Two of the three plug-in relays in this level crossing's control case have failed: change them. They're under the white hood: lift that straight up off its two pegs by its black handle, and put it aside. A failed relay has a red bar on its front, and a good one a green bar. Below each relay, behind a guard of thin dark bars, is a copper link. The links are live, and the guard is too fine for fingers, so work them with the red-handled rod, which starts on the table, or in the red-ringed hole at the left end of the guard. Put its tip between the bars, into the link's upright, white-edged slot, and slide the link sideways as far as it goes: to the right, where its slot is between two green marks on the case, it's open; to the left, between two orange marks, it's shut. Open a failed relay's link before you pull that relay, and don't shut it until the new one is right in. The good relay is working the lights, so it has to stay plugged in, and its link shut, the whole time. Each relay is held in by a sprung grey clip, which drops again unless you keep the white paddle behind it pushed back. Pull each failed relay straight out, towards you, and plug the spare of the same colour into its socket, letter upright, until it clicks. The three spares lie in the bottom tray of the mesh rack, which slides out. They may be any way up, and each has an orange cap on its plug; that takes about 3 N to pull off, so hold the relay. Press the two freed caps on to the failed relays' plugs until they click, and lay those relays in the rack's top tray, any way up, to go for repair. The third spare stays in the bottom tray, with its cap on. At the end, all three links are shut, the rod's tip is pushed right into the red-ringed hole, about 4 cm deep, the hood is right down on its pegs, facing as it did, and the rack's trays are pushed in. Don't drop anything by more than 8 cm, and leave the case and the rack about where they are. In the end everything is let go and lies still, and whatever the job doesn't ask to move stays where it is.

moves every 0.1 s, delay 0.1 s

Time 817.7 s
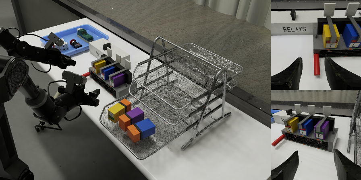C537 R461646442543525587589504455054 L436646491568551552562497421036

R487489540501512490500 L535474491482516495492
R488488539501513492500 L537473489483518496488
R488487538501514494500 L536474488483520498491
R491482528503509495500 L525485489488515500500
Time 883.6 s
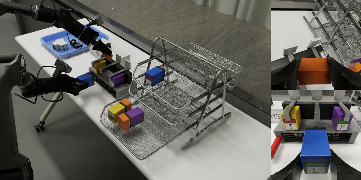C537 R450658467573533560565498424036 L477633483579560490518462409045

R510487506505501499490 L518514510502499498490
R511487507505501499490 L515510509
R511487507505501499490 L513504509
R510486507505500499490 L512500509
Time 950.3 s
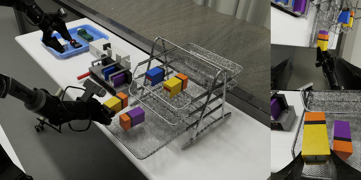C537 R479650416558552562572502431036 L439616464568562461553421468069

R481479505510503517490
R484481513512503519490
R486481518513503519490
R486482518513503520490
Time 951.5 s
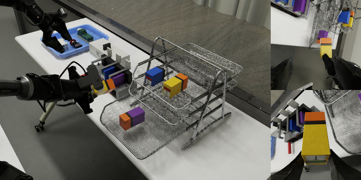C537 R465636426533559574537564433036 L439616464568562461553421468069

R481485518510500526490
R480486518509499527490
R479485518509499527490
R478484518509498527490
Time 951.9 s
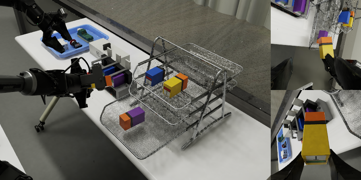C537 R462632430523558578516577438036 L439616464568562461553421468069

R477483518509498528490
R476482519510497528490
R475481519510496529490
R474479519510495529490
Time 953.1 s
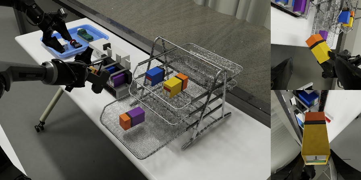C537 R453625444486548587449572452036 L439616464568562461553421468069

R470467513511489527490
R472467510511489523490
R475469506511490516490
R477469503510491512490
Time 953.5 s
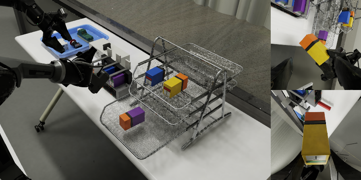C537 R450624448476542587436561453036 L439616464568562461553421468069

R478470501510491509490
R478470501510491509490
R478471501510491508490
R478471501510491508490
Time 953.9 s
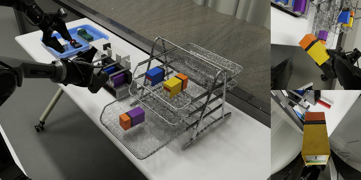C537 R450624448475542587434559453036 L439616464568562461553421468069

R478471501510491508490
R478471501510491508490
R478471501510491508490
R479474500509491507490
R481479499508492505490
R484484498506493503490
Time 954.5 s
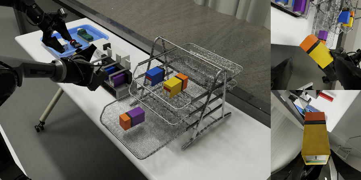C537 R449620449472537589432558455036 L439616464568562461553421468069

R485487497505493502490
R485488497504493502490
R485488497504493503490
R485488497504493503490
R485489496504493503490
R486489497504493503490
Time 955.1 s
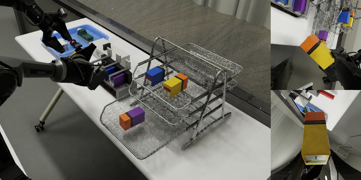C537 R449620449472536589432559455036 L439616464568562461553421468069

R486489497504493502490
R486489497504494502490
R486489497504494502490
R486489497504494502490
R486490497503494502490
R486490497503494502490
R487491497503494503490
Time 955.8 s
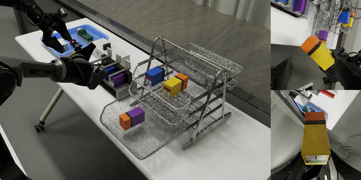C537 R448619449471535589433559455036 L439616464568562461553421468069

R488492497503494503490
R489493497503495502490
R490493498502495502490
R490493498502495502490
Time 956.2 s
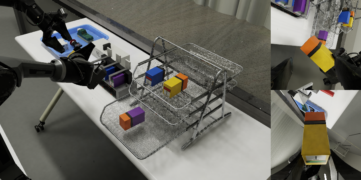C537 R447618449470534589433559455036 L439616464568562461553421468069

R490493498502496502490
R490494498502496502490
R490494498502496502490
R490494497502496502490
R490494498502495502490
R490495498502496502490
R490495498502496503490
R490495498502495502490
R490495498502495502490 L500501499496499501500
R490495498502496502490 L501501499493497502500
R490495498502496502490 L502503497486495504500
R490495498502495502490 L502504495481493506500
R490495498502495502490 L502505493478492507500
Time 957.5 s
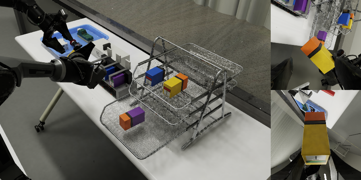C537 R447618449470534589433559455036 L440616465569560459556420477069

R490495498502496502490 L502505492477492507500
R491495498502496502490 L502504492477492507500
R491495498502495502490 L502503492477492507500
R491495498502495502490 L501503491477492507500
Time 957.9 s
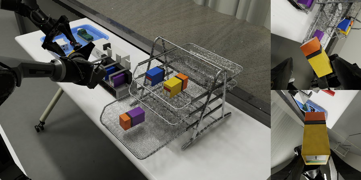C537 R447618449470534589433559455036 L441619464570556455563422501069

R490495498502496502490 L501502490476492506500
R491495498502496502490 L501502490476493506500
R491495498502496502490 L502502491476493506500
R491495498502496502490 L504502489478494506500
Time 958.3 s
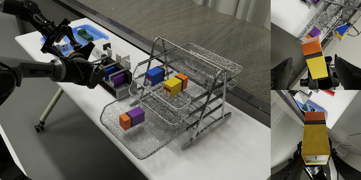C537 R447618449470534589433559455036 L442620462572550451566429525069

R491495498502496502490 L505502487480495505500
R490495498502496502490 L509502484486498503500
R491496498502496502490 L512503480491500501500
R493497498501497502490 L509501481495502500500
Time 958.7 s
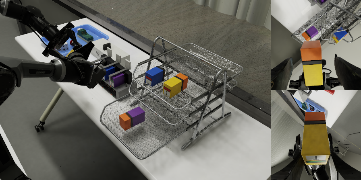C537 R447617449469533589433559455036 L445623461574545450567438541069

R495498498501497501490 L508498482496503499500
R495498498 L508496483497503499500
R496499499 L508495483497504498500
R497499499 L506494484497504498500
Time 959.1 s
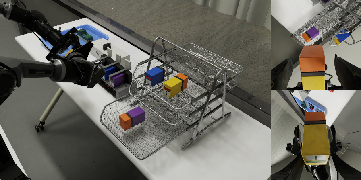C537 R446617449467532589434559454036 L449626458574546450567440543069

R496499499 L505494485497504498500
R497499499 L505493485498504498500
R497499499 L505492485498504498500
R497499499 L505492485498504497500
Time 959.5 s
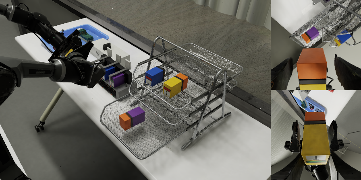C537 R446617449467532589434559454036 L451627456574546450567440544069

R497499499 L503491486497504497500
R497499499 L501490488497504498500
R497499499 L499489489498505498500
L498489489498505498500
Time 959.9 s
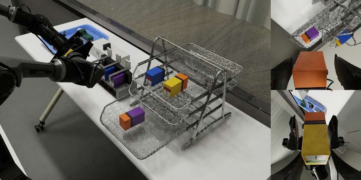C537 R445617448466532589434559454036 L453628455574545450567440544069

L497490489498505498500
L496490489498505498460
L496490489498505498460
L496490489498505498465
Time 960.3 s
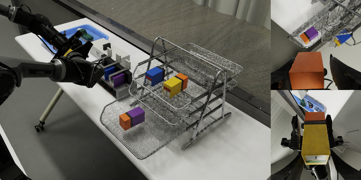C537 R446616448466531589434559454036 L453628455574546450567440544045

R497502499 L497489490498504498484
R497502499 L497488491498504498485
R498502499 L497489492498504498485
R498502499 L497489492498504498490
R497502499 L497489491498504498490
R497502499 L497489492498504498490
R497502499 L497489492498504498490
R497502499 L497489492498504498490
R497502500 L497489491498504498490
R497502500 L497489491498504498490
R498502499 L497490492498503498490
R498502499 L498490492498503498490
R498502499 L498490492498503498490
R498502499 L497490492498503498490
R498502499 L497490492498503498490
R498502499 L497490492498503498490
R498502499 L497490492498503498490
R498502499 L497490492498503498490
R499502500 L498490493498503498490
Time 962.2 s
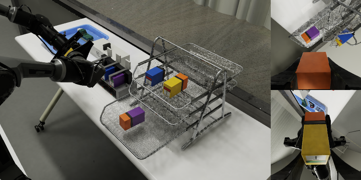C537 R446616448467531589434560454036 L453628454573546449567440543036

R499502500 L498491493498503498490
R499503500 L499492494499502498490
R500503500 L499492494
R500503500 L499493494
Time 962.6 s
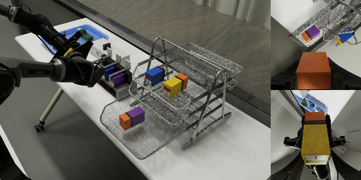C537 R446616448466531589434560454036 L452628454573545449567440543036

R500503500 L499493494
R500503500 L499493494
R500503500 L499493494
R500503500 L499493494
R500503501 L499493494
R500503501 L499494494499502499517
R500503501 L499494495499502499517
R500503501 L500495496499502499511
R502499501 L501503503
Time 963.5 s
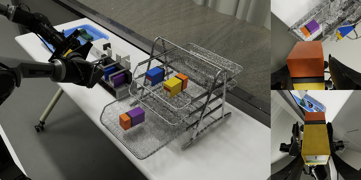C537 R445617448466532588434559453036 L452624451572542445567439542051

R502498501 L502507507501497502500
R502498501 L503508508501497502500
R502498501 L503508508501497502500
R502498501 L503508509501497502500
R502498501 L503509507501497502500
R502498501 L503510506501497502500
R502498501 L503510506501497502500
